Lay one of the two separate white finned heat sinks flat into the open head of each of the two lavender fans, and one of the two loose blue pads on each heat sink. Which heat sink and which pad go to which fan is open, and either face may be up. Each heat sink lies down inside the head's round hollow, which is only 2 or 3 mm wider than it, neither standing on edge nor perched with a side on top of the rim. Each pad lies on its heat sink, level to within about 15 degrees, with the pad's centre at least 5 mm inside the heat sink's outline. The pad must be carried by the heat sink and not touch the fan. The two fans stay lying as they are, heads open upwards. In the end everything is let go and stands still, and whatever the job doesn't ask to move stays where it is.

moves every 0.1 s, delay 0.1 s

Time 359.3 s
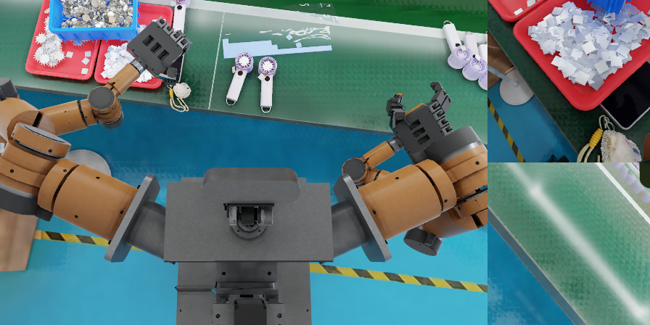C576 R635806385493564577400497493092e643798293 L440809414492599507506493600063e335772343

R468509534496492506500e494504532
R462508538495491506500e491503537
R457507540494490505500e490501541
R454505541494489504500e489498544
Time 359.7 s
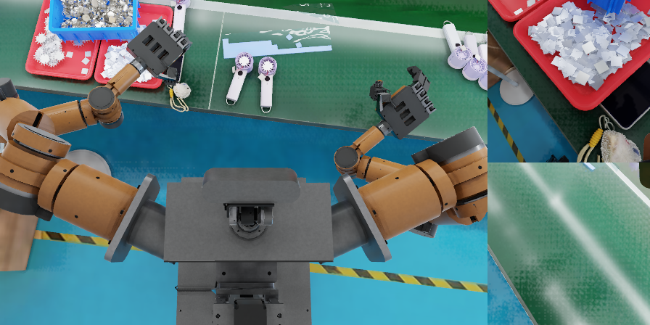C576 R618811401477569569403487481091e640799308 L440809414492599507506493600063e335772343

R451503542494488503500e488495546
R449501542494488502500e486492548
R450498541494489501500e485488549
R453496539494489499500e485484548
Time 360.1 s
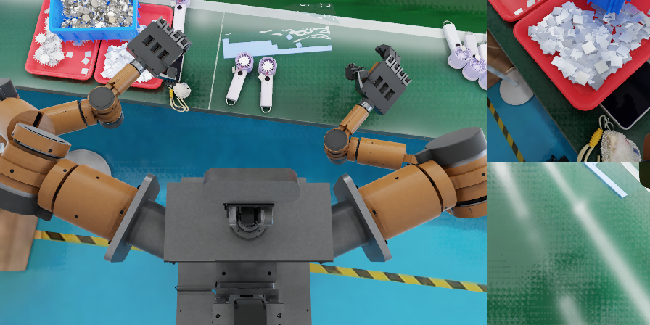C576 R596813419464575555408481465091e634796328 L440809414492599507506493600063e335772343

R457495537494490497500e487480546
R463493535494491495500e486477545
R469491534494492494500e488474542
R476490533495494494500e488471539
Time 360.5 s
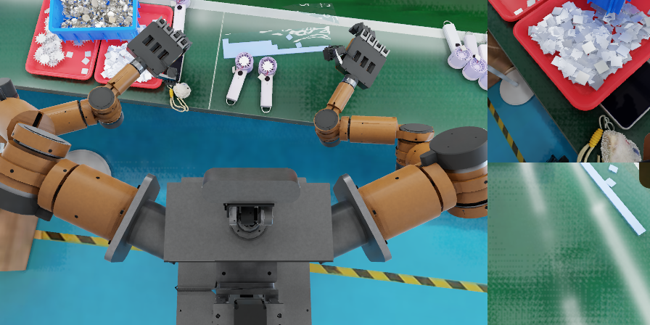C576 R579811434463583541413483455091e628786347 L440809414492599507506493600063e335772343

R482488532495496494500e489470536
R489488530495498494500e490470532
R496486528496499494500e492470528
R501485526497500494500e493471524
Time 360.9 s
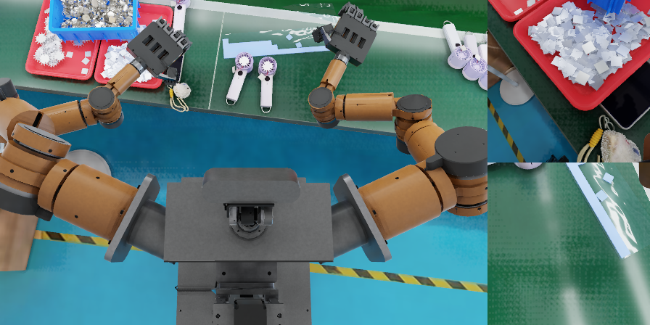C576 R574807447469590532413487452091e623773361 L440809414492599507506493600063e335772343

R504486524497501495500e494473520
R506486521497502495500e495475517
R507487517498502496500e496479513
R506489514e498483510
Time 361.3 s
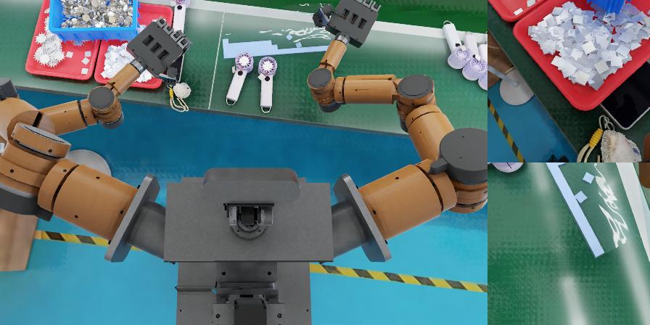C576 R576802456477593528411492455091e621763369 L440809414492599507506493600063e335772343

R505491510499501499500e499488507
R504495505e498493504
R501498502e498497501
hold
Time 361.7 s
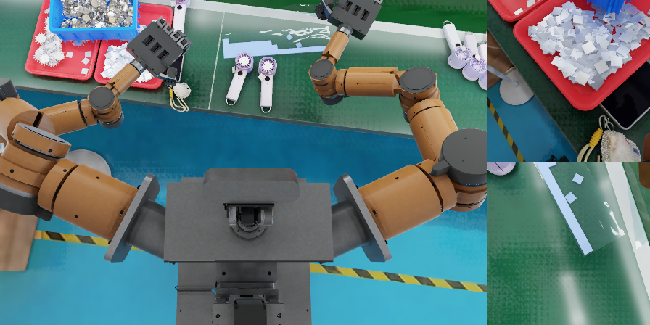C576 R577800459478594528411492456091e621759371 L440809414492599507506493600063e335772343

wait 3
R500500501e498500500
R499501505502499499500e497501499
R498503510505498499500e496503498
R497505514507497499500e496504498
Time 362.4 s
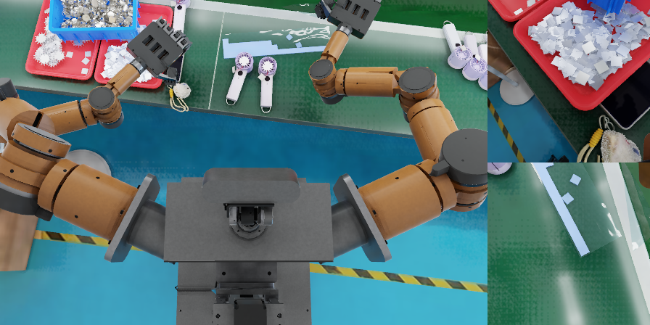C576 R577800461478592531411494454091e620759371 L440809414492599507506493600063e335772343

R496506517508495498500e496505497
R495506519509493498500e497506496
R494506520509492498500e496507496
R492507520510490497500e495508495
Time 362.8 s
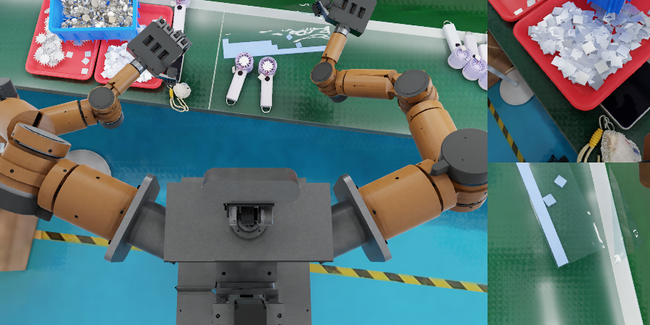C576 R574802470475588541417503445092e618762369 L440809414492599507506493600063e335772343

R488508520510487496500e495510494
R486509518509486495500e495511493
R484510515508484495500e494511493
R481512511507482494500e496512493
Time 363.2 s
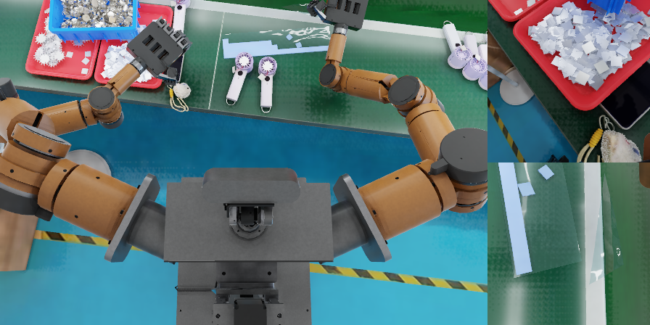C576 R566806478469582547432515428092e616767366 L440809414492599507506493600063e335772343

R481513507505482493500e495513491
R478514503503482492500e496513491
R478516500501482492500e496513491
R478517495499482490500e498514490
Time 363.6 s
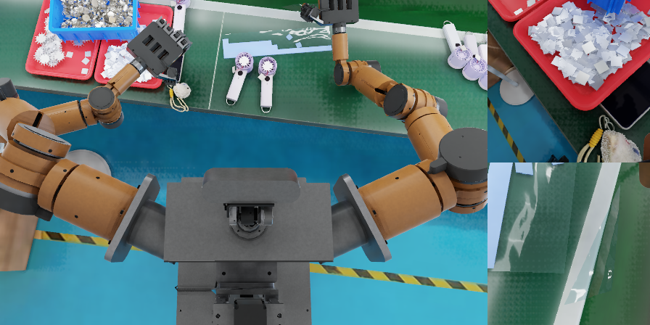C576 R556812479463583541458524413092e614772363 L440809414492599507506493600063e335772343

R479517492498484490500e499514489
R481516491497486492500e498514490
R479514488497486491500e499514489
R479513485497488490500e500513489
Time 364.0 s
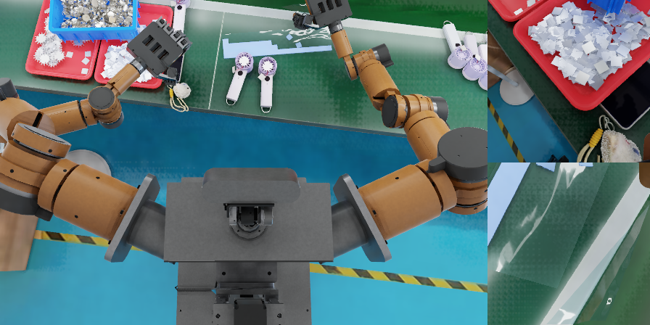C576 R546819475466590528483524404092e614778358 L440809414492599507506493600063e335772343

R480510484496490492500e500512489
R480506483497491493500e501512490
R479503482498493493500e501511490
R479502481498494495500e501511490
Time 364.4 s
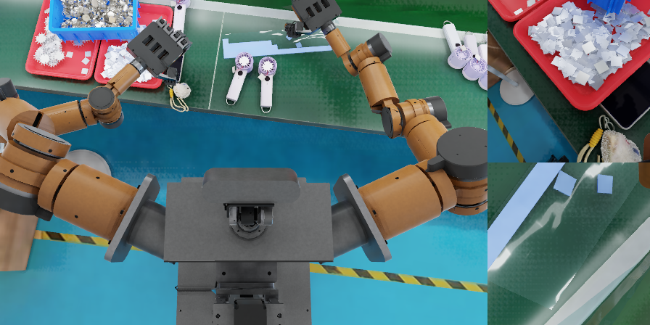C576 R537823467473595518499519402092e614783354 L440809414492599507506493600063e335772343

R479500481499495496500e502509492
R480498482499496497500e502508493
R481497482500496498500e502507494
R483497484500497498500e502506495
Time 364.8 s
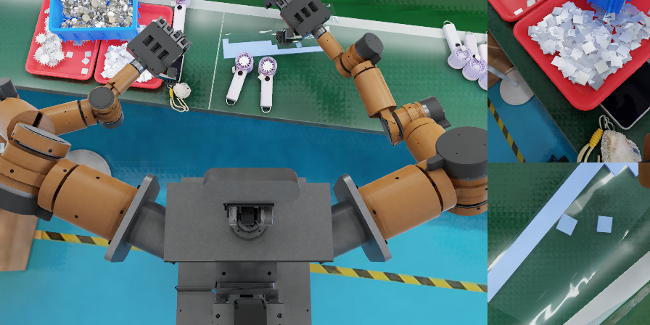C576 R528822459476596515506517402091e615787351 L440809414492599507506493600063e335772343

R486497486500498499500e501504496
R490497490500498500500e501503497
R494499494e500501499
R498499498e500501499
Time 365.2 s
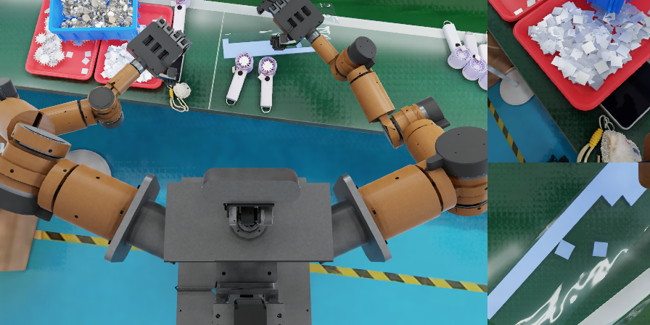C576 R524821454476596514509516402091e616788349 L440809414492599507506493600063e335772343

hold
hold
hold
hold
R500500500500500500470
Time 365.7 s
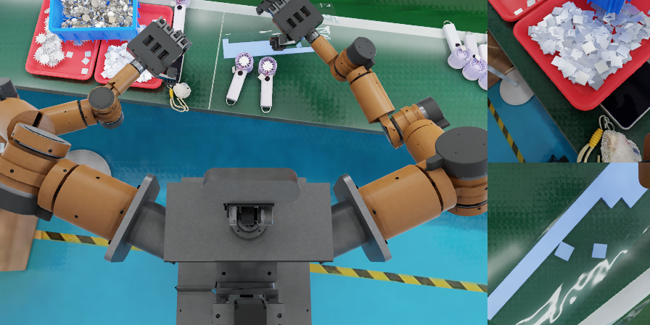C576 R524821454476596514509516402091e616788349 L440809414492599507506493600063e335772343

R500500500500500500470
hold
hold
hold
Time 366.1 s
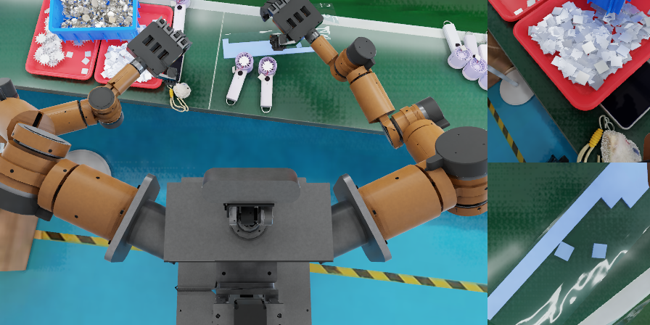C576 R524821454476596514509516402062e615788349 L440809414492599507506493600063e335772343

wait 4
R502502502e499499500
R507506506500502499500e498499501
R512510510500504499500e496498501
R515514512500505500500e494497501
R516516513499506501500e493496501
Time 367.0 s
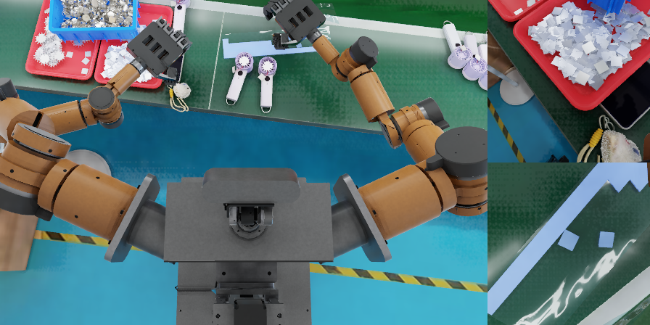C576 R529825458478596516504517402062e614787349 L440809414492599507506493600063e335772343

R516515511499506501500e494496502
R513513508500506502500e495497501
R510511506499505502500e496497501
R506507503499503501500e497499500
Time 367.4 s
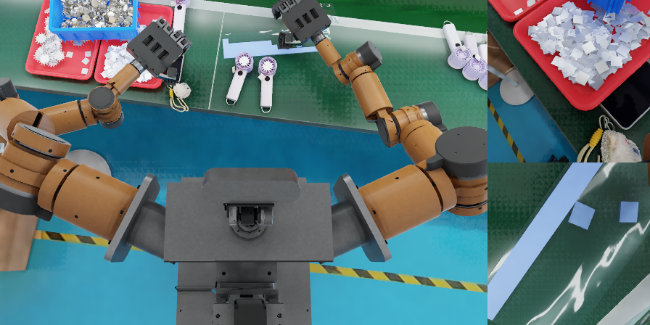C576 R535831462478596517495516401062e612786350 L440809414492599507506493600063e335772343

R502502501e499500499
hold
hold
hold
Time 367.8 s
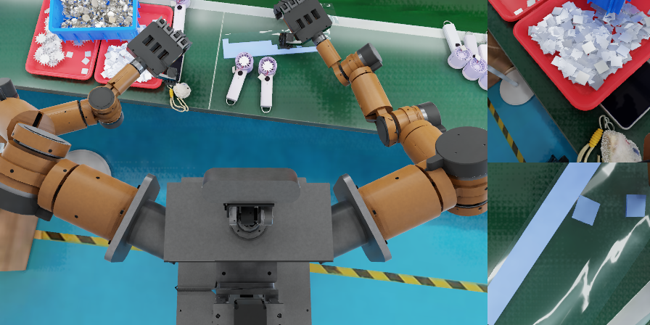C576 R535832463478596518494517402062e611786350 L440809414492599507506493600063e335772343

hold
R500501500
R499502500
hold
R499502500
R499503500
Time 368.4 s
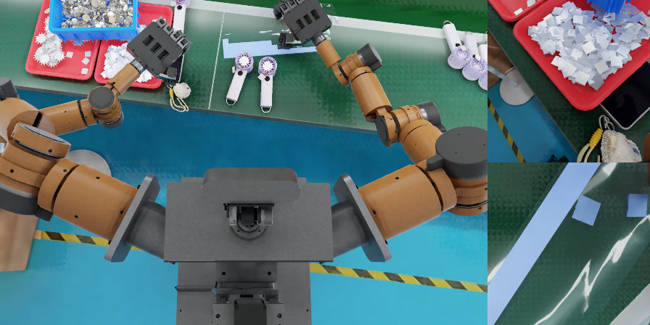C576 R535833463479596518494517402062e611785350 L440809414492599507506493600063e335772343

hold
R500501500
R501501500
R501501500
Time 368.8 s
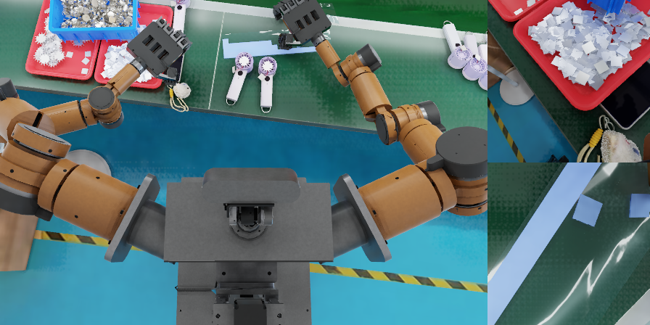C576 R535833463478596517494517402062e611785351 L440809414492599507506493600063e335772343

hold
hold
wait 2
R500501500
R499501500
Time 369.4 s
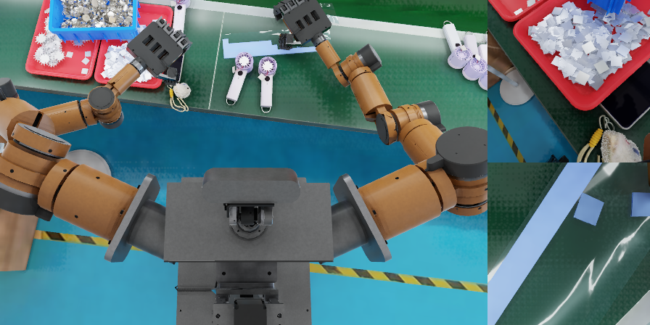C576 R535834463478596518495517402062e611785351 L440809414492599507506493600063e335772343

hold
hold
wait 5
R501501500
R501502500
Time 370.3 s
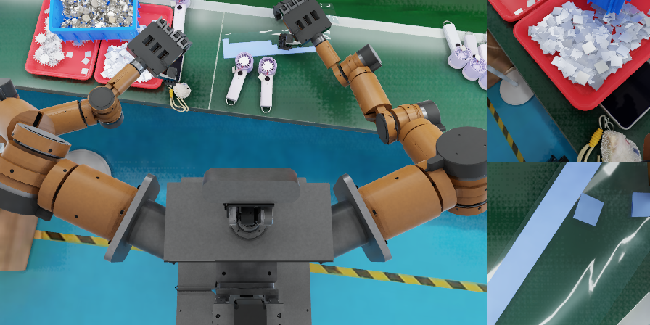C576 R535834463478596518495517402062e610784351 L440809414492599507506493600063e335772343

hold
hold
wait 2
R502500500
R503500500
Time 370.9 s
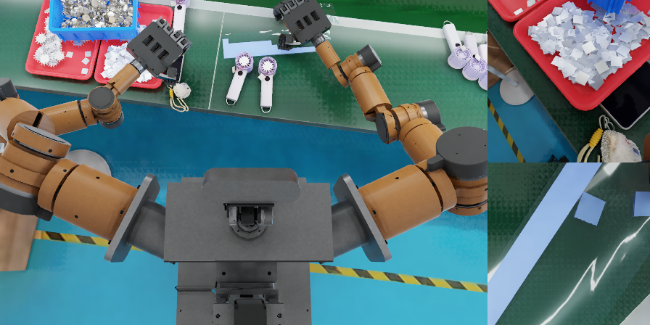C576 R536834463478596518494517402061e611784351 L440809414492599507506493600063e335772343

R505501499
R507501499
R510501499
R513500499
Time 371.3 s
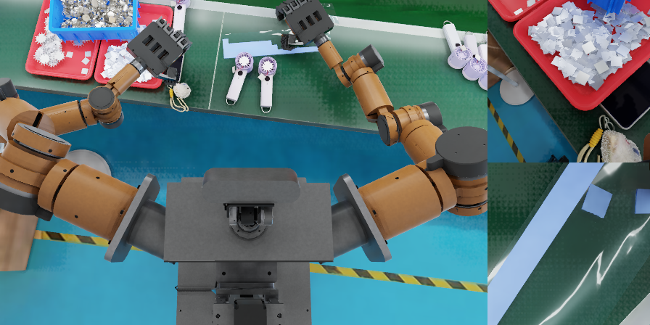C576 R538834463478596517494517402061e612786350 L440809414492599507506493600063e335772343

R509501500
R509501500
R513500499
R514501499
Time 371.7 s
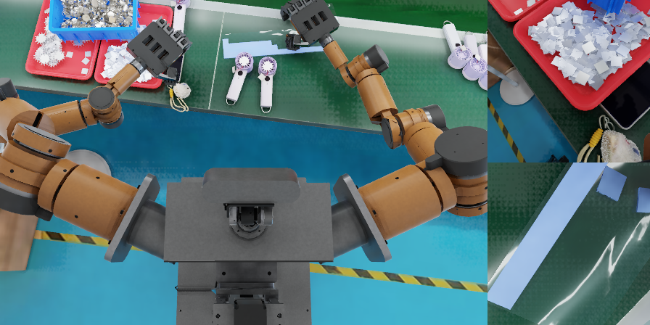C576 R543834462478596517494517402061e616788348 L440809414492599507506493600063e335772343

R512501499
R512501499
R514501499
R514501499
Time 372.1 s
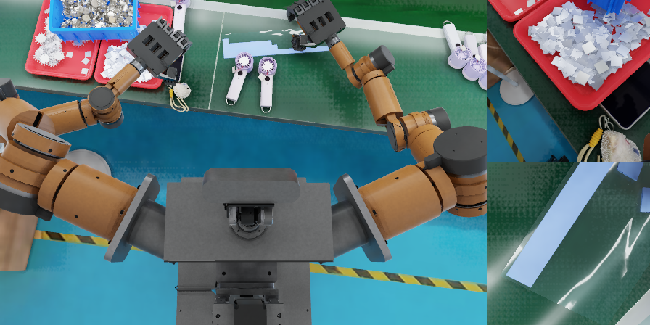C576 R549834462478596517494517402061e621790347 L440809414492599507506493600063e335772343

R512501499
R513501500
R514500500
R514500499
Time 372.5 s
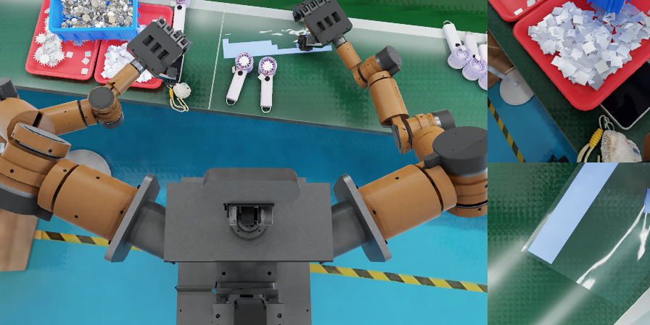C576 R555834462478596517494517402061e625791345 L440809414492599507506493600063e335772343

R512501499
R512501499
R514501499
R514501499
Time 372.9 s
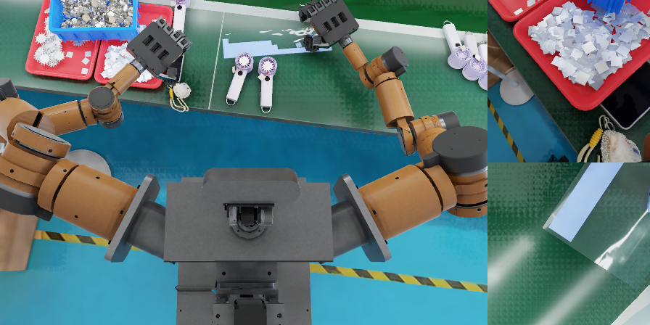C576 R560834462478596517494517402061e629792344 L440809414492599507506493600063e335772343

R512501499
R512501499
R514500499
R514500499
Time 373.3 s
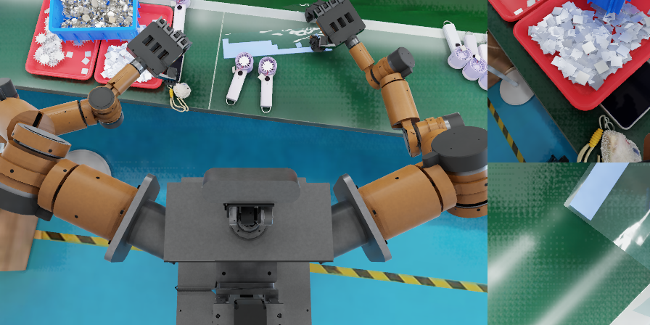C576 R566834461478596517494517402061e633792343 L440809414492599507506493600063e335772343

R512501500
R512501500
R514501499
R514501499
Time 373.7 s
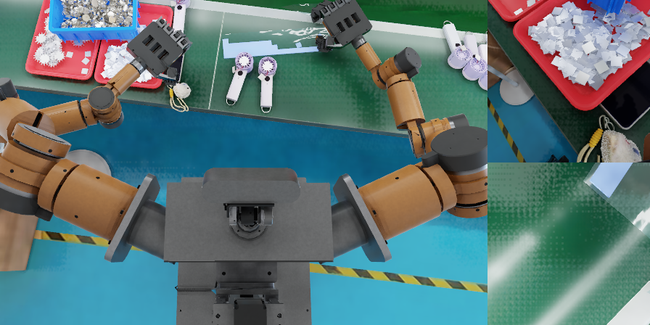C576 R571834461478596518494517402061e637792343 L440809414492599507506493600063e335772343

R512500499
R512500499
R513501499
R513501499
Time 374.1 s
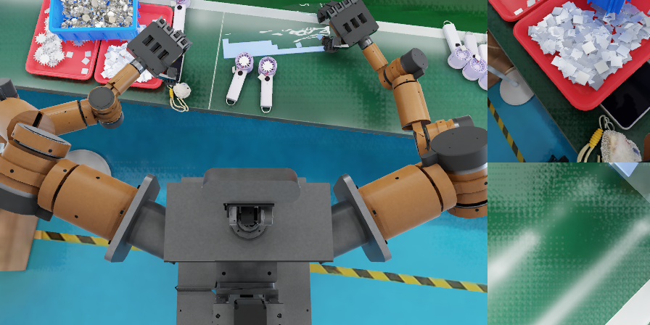C576 R577834461478596517495517402061e640792342 L440809414492599507506493600063e335772343

R513500500
R507500500
R506500500
R508500499
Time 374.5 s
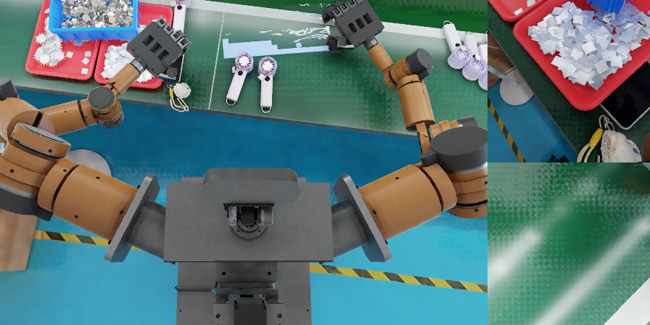C576 R581834461478596517495517402061e643791341 L440809414492599507506493600063e335772343

R509500499
R507500500
R506500500
R506500500
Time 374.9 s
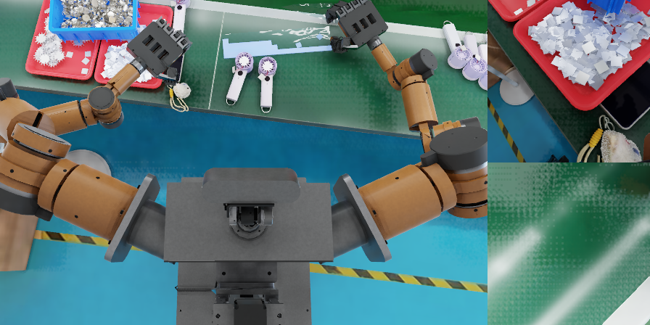C576 R583834461478596518495517402061e645791341 L440809414492599507506493600063e335772343

R504498500
R501497500
R499495500
R498492500
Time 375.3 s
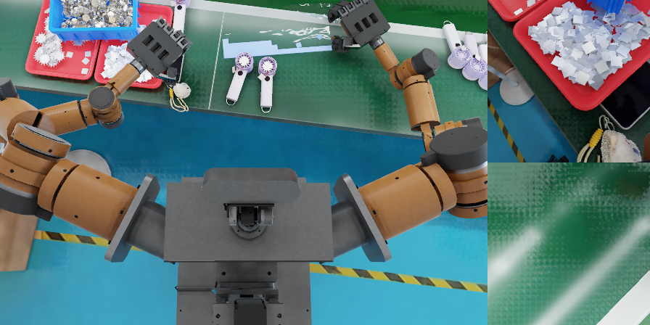C576 R584832461478596517494517402061e646791341 L440809414492599507506493600063e335772343

R498490499500500500520
R499488499500500500520
R500492500500500499505
R500498500
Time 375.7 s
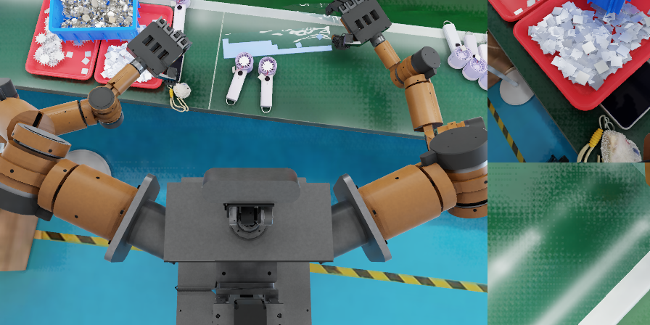C576 R584828461478596517494516402082e648791340 L440809414492599507506493600063e335772343

hold
hold
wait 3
R499499501e499500500
R497497503501501501500e495501500
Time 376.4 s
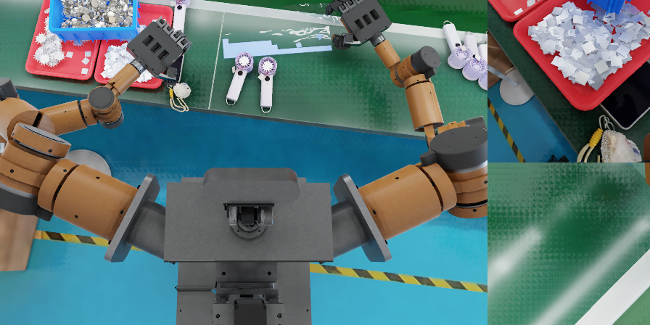C576 R584828461479596517494516402081e648791340 L440809414492599507506493600063e335772343

R494494505503502501500e492503500
R490492506504503502500e488503500
R488490508504505503500e485504499
R487490509504506503500e482504499
